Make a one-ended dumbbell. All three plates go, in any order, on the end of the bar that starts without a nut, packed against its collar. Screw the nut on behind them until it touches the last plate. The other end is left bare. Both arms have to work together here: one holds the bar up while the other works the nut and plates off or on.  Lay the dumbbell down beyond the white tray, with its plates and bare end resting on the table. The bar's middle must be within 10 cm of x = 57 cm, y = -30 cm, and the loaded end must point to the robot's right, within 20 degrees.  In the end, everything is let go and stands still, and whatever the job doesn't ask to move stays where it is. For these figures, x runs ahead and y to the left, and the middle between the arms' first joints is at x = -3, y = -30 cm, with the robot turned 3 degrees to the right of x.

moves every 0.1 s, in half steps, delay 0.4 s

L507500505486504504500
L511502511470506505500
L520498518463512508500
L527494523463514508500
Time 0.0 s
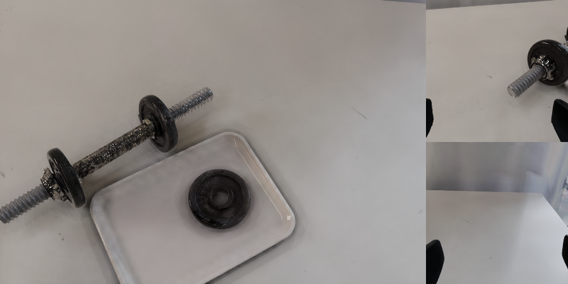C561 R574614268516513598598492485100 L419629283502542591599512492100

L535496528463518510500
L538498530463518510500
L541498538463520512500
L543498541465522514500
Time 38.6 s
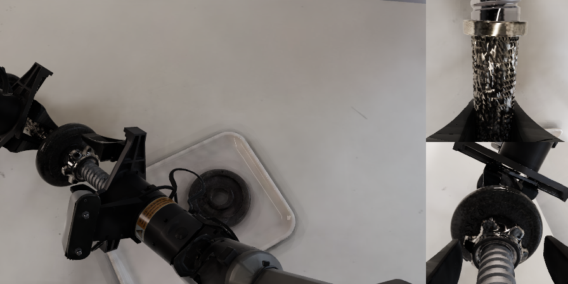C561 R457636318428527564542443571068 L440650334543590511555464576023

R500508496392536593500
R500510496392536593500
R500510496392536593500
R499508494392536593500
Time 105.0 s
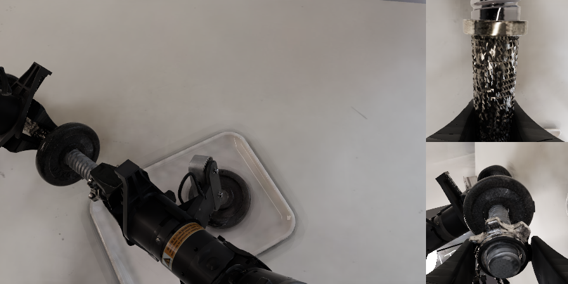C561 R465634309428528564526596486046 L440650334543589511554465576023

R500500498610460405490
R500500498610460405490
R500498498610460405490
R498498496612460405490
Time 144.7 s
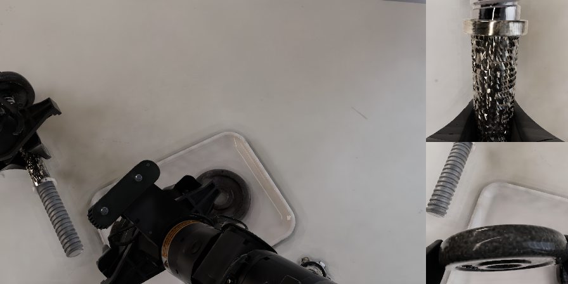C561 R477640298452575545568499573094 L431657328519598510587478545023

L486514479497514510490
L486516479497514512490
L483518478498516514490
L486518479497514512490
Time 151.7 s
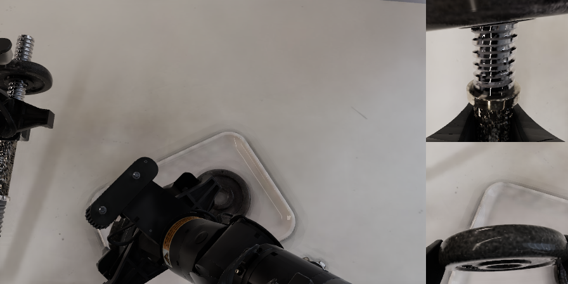C561 R477635297451577542564499577094 L428645334503597524599501485023

R520458502495492494490 L530470497517548510490
R520456502496492496490 L530468499519548510490
R520456502496492496490 L530468501519548510490
R520456502496492496490 L532468500519548510490
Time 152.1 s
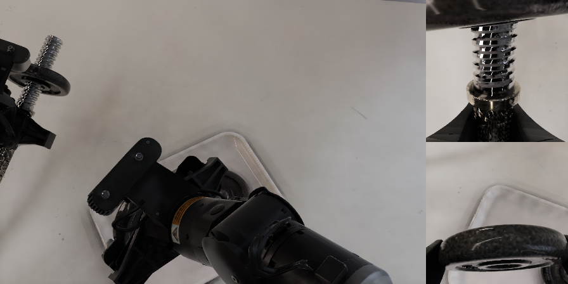C561 R480628297451578538560499580094 L432642332504596529591508458023

R520456500494492497490 L532468502519548508490
R520458498494492497490 L532468502521546508490
R520458498494492497490 L530468501521546508490
R518458498494492497490 L530468501521546508490
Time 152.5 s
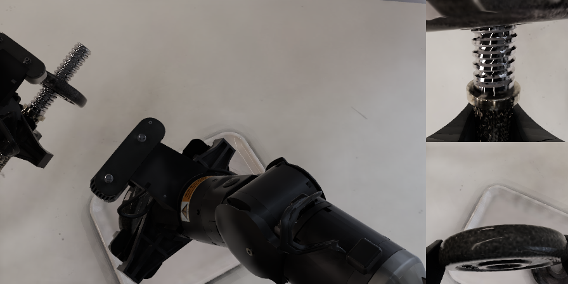C561 R483621298451580535556498583094 L436638330508594533575516436023

R518458498494492497490 L530468503523544509490
R520456496494490497490 L531466505525542509490
R520456496494490497490 L525466507535532510490
R519456494494490497490 L519468508544524511490
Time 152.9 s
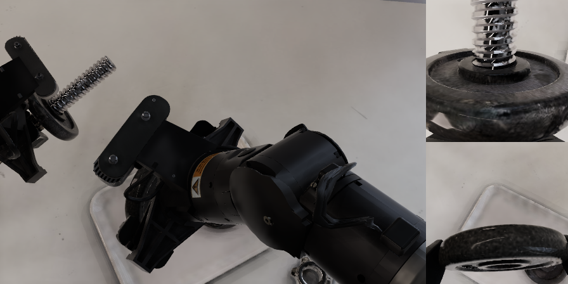C561 R485615299452582531552498586094 L440635327514592537554524419023

R513472494494494499490 L515466510551518510490
R507486493494496499490 L514462515555514508490
R503496494494498501490 L512458519559514507490
R501500494494500501490 L513450523563516505490
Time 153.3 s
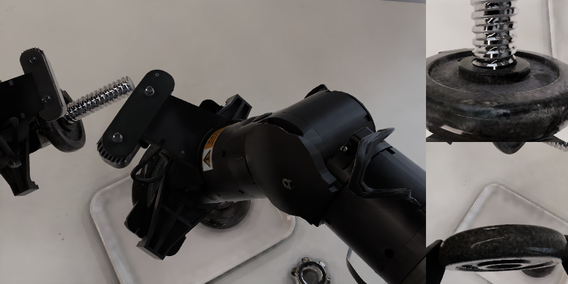C561 R488607299452583528547497588094 L444631325518588545534537414023

R502500496 L515442524565518503490
R502500496 L517436526569518502490
R502500496 L517430528570518498490
L521424528572520494490
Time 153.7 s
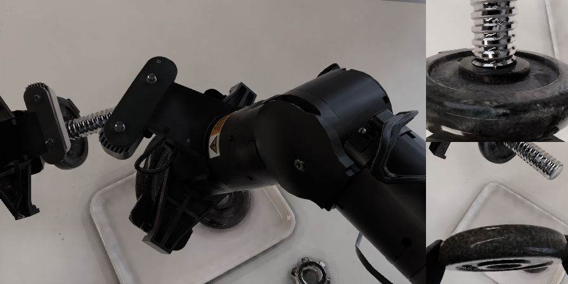C561 R488605299452583527546497589094 L445631322518577561525556421023

L531418525571524490490
L535410522573526486490
L535404520572524482490
L534404518568522480490
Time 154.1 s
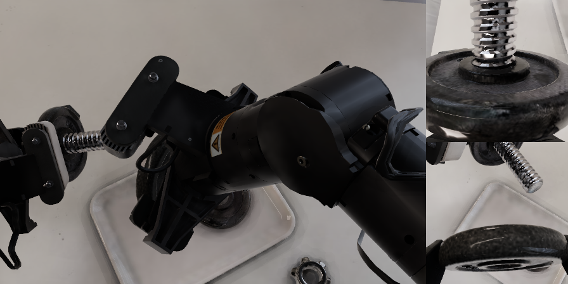C561 R489605298452584526546499589094 L445630321521562576515574435023

L532410516560520479490
L528416513554518478490
L525418511550518478490
L525418507548518476490
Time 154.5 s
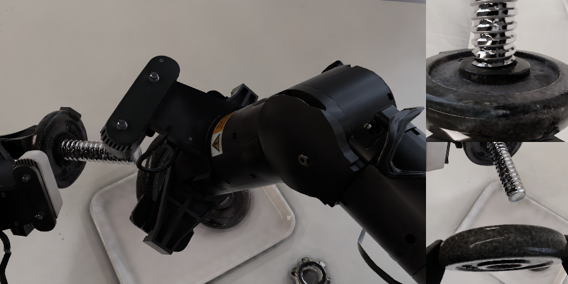C561 R489605298452584526546499589094 L447626321532542585512587453023

L525418505547518474490
L523422505542514477490
L519426506536510480490
L513432507530506482490
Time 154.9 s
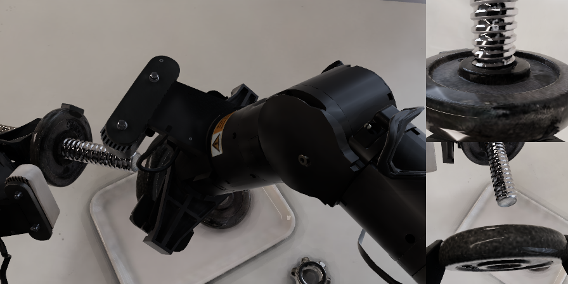C561 R489605298452584526546499589094 L449623321540529587513592464023

L509436507528504485490
L509438507526502485490
L509438507526504485490
L509440505526504485490
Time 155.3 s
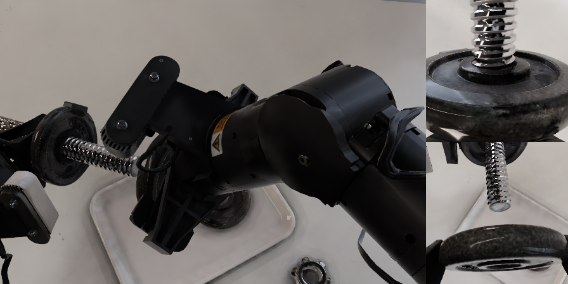C561 R489605298452584526546499589094 L451621321545522587514594469023

L509442505524504485490
L510446503523504487490
L510448503521504488490
L510450501521504488490
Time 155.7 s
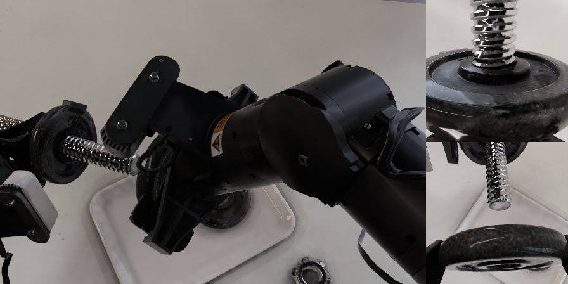C561 R489605298452584526546499589094 L451620322545520587516594470023

L510452501521504490490
L510452499521504490490
L510452499521504490490
L512452499521504490490
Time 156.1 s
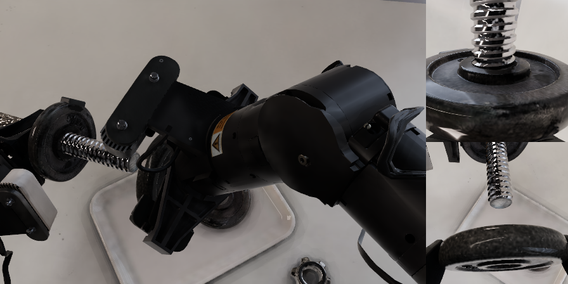C561 R489605298452584526546499589094 L451619322545519588517594471023

L512452499521506490490
L512452497521506490490
L512454497521506490490
L514454496521506490490
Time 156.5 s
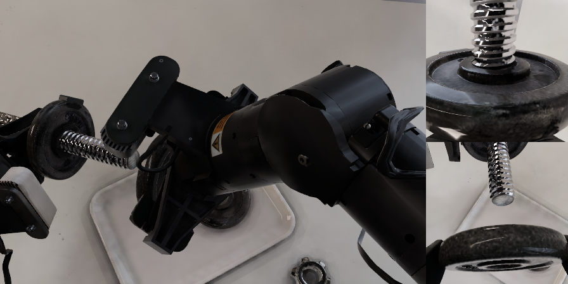C561 R489605298452584526546499589094 L450619323544518588518594472023

L512452497521506490490
L500500500500500500490
hold
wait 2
R489506509502496502490
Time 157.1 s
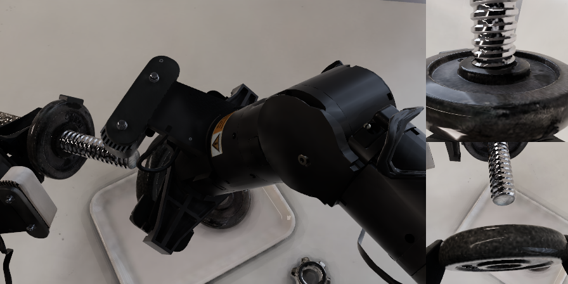C561 R489605298452584526546499589094 L450619323544519588517594472023

R479512514503494506490
R476514519503494508490
R476510521505494507490
R478506519505496507490
R485500514505498506490
R485498512
R485496512
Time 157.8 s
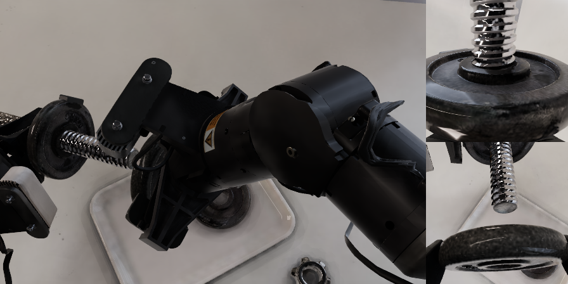C561 R486608300449583524543500590094 L450619323544519588517594472023

R481498512
R479498510502500504490
R483498506
R488496503
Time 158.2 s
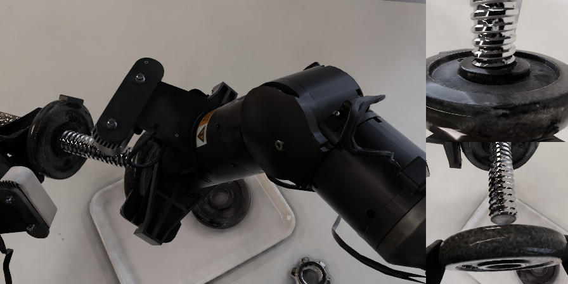C561 R484609302448582524541500591094 L450619323544519588517594472023

R490494501
R492492499
R492492499
R492492499
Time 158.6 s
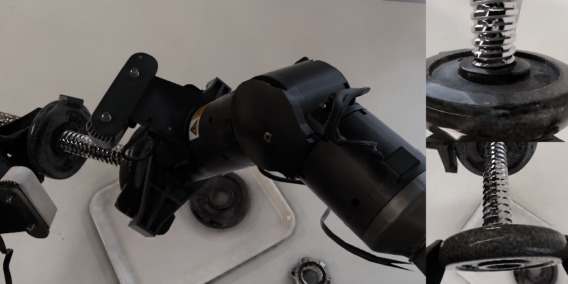C561 R483610304448582524542500591094 L450619323544519588517594472023

R492494499
R494494499
R496496498
hold
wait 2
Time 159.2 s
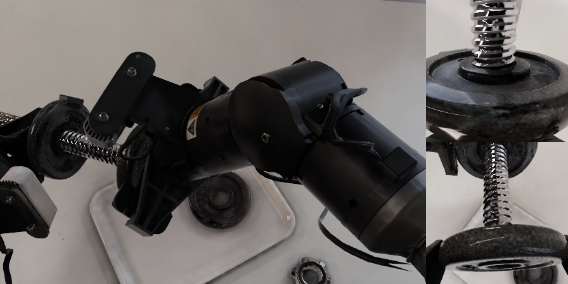C561 R482610304447581525541499591094 L450619323544519588517594472023

hold
R496498500
R492498501
R488500503
R485504506
R491510505
R491512505
R489510505
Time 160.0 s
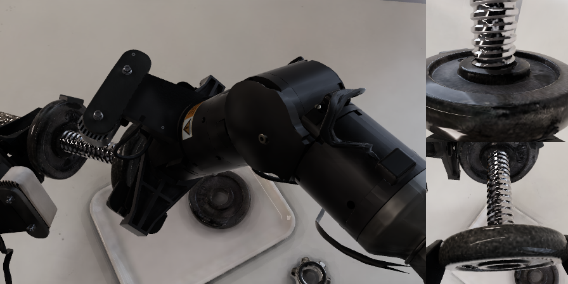C561 R480608304446580525542499591094 L450619323544519588517594472023

R491508505
R494508505
R498506502
R500506502
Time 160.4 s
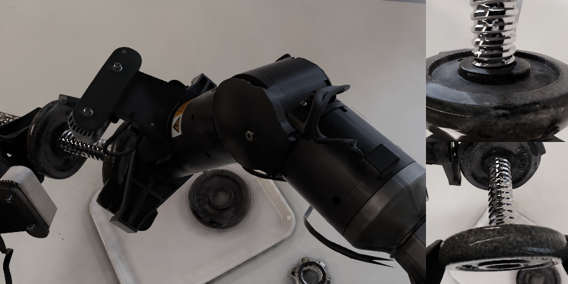C561 R478609305446580525542500591094 L450619323544518588518594472023

R502506500
R502506500
R502506500
R502506502
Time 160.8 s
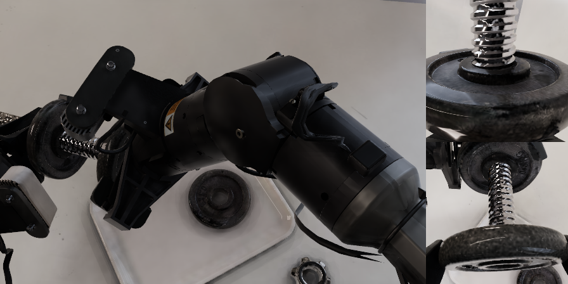C561 R477609305446580525542500591094 L450619323544518588518594472023

R502504500
hold
hold
hold
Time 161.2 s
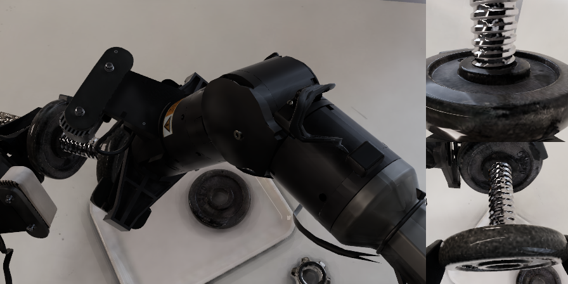C561 R477610305447581525542499591094 L450619323544518588517594472023

R481506508
R462512516
R465510514
R469510514
R471508513
R471508511500498500490
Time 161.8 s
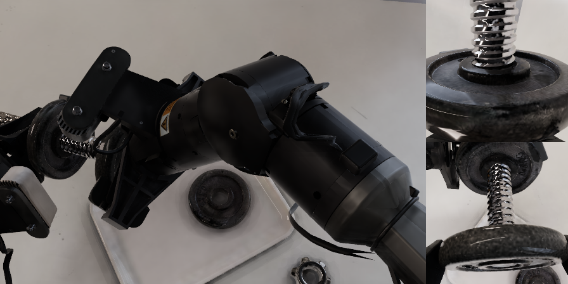C561 R475610307447581525542499591094 L450619323544518588517594472023

R481506506
R485504506
R487502506
R488502503
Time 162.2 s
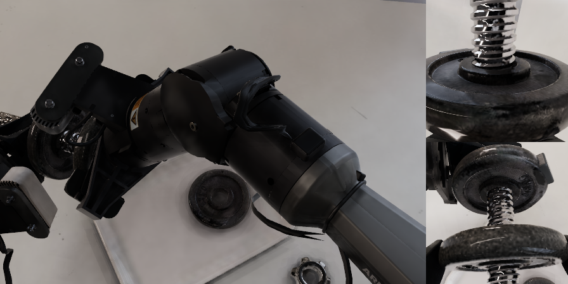C561 R469613309447581525541499591094 L450619323544519588517594472023

R494504501
R498506500
R500510500
R500512498498500498490
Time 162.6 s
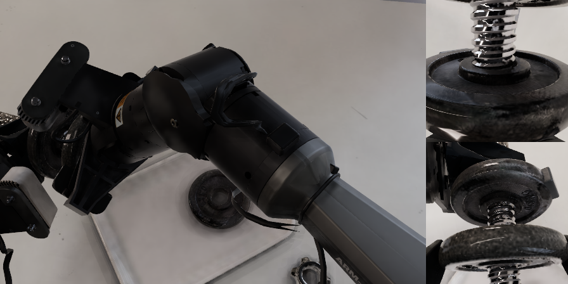C561 R466614310446581525541499591094 L450619323544519588517594472023

R500516498
R502520498
R502518498
R502518498
R504516498
R504516498
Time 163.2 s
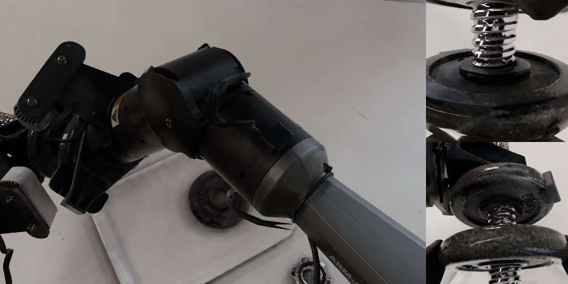C561 R466614310446580525541499591094 L450620323544519588517594472023

R504516498
R504516498
R504514498
R504512498 L500496500
R502510496 L500494500
R502508496 L500492500
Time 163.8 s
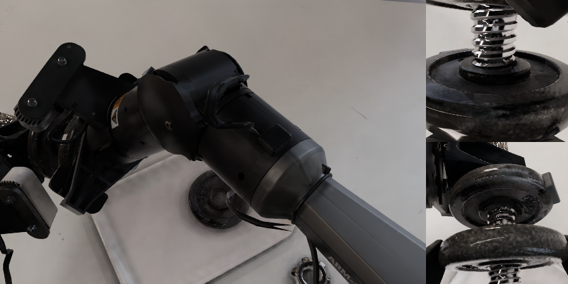C561 R466614311446580525541499591094 L450620323543520588516594471023

R502508498 L500492500
R502506498 L500490502
R502506498 L500490502
R502504498 L500490502
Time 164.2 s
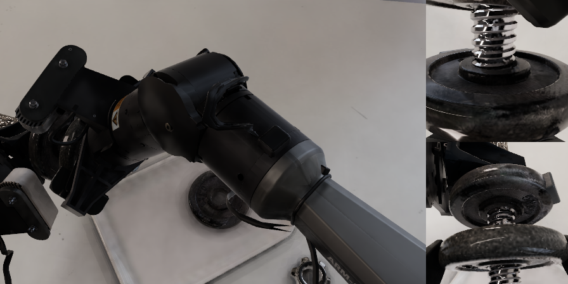C561 R466615310446580525541499591094 L450621323544521588515594470023

R502504500 L500490502
L500490502
L502488502
L502488502
L502490502
R500502498498500498514 L502488502
R500502498498500498507 L502488502
R500502498498500498505 L502488502
L502486502506500497490
L504482502507502495490
L504480502507502495490
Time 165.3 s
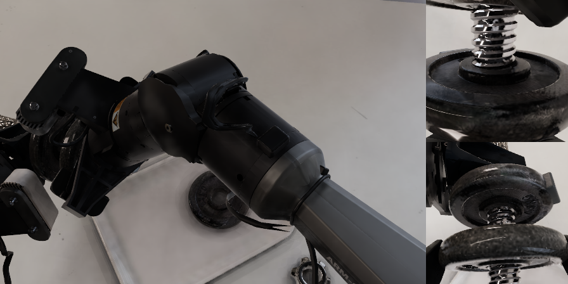C561 R466615310446581525541500591099 L450622322543522587515594469023

R527490491 L506478499510502497490
R552478480 L506478499510504497490
R550476478 L508478499510504497490
R558466477 L508478499510504497490
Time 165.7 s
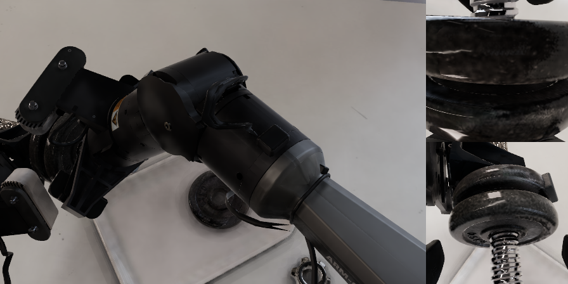C561 R466615310447581524541500591099 L449623322542524587515593467023

R565464472 L508478499510504497490
R556472478 L506478501510502497490
R560478479498502500500 L506478501510502497490
R566486478496504498500 L504478502510502497490
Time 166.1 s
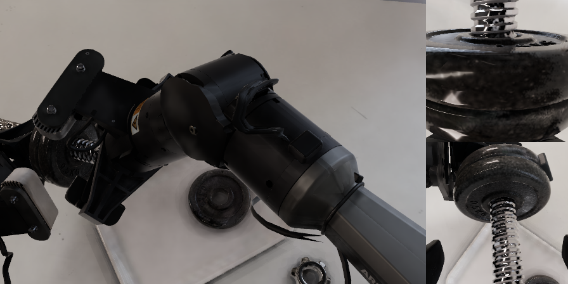C561 R472612307447581524541500591099 L449623322542524587515593467023

R571516488489512491500 L504478502510502497490
R568542498484520486500 L504478502509502495490
R549542503486518487500 L506478501509502495490
R545552507486522485500 L506478501509502495490
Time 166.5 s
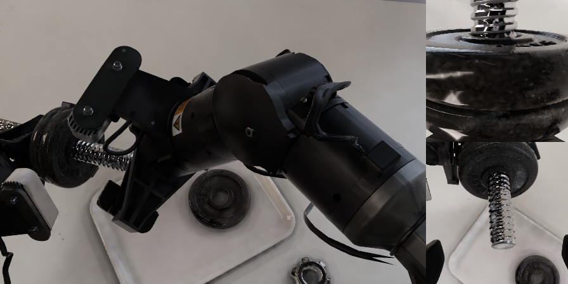C561 R482608303448582524542500591099 L449623322542524587515593467023

R546562513484524482500 L504478502509502495490
R542560513484522484500 L504478502509502495490
R542570515484524482500 L504478502509502495490
R544578517482524480500 L506478501509502495490
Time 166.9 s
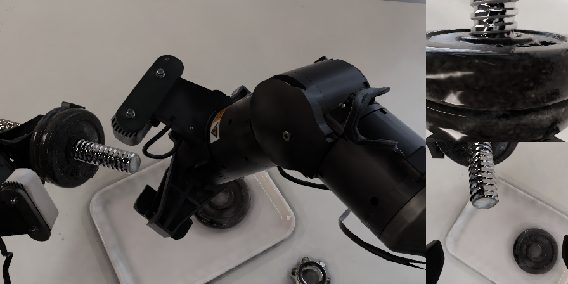C561 R490613303455586522550504587099 L449623322542524587515593467023

R538568514484522482500 L506478501509502495490
R538574518486522479500 L506478501509502495490
R534574518486522479500 L506478501509502495490
R531570521488522481500 L504478502509502495490
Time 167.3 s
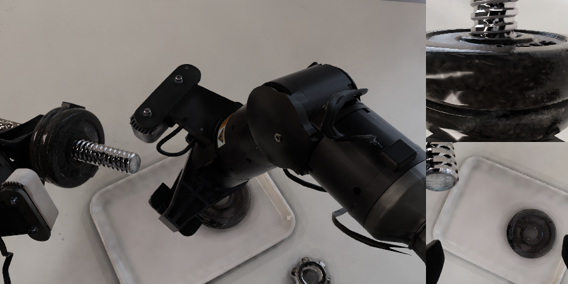C561 R495623305465592520561506579099 L449623322542524587515593467023

R524560519490520483500 L504478502509502495490
R520546518494516487500 L506478501509502495490
R516536516495512489500 L506478501509502495490
R514528515497510490500 L504478502509502495490
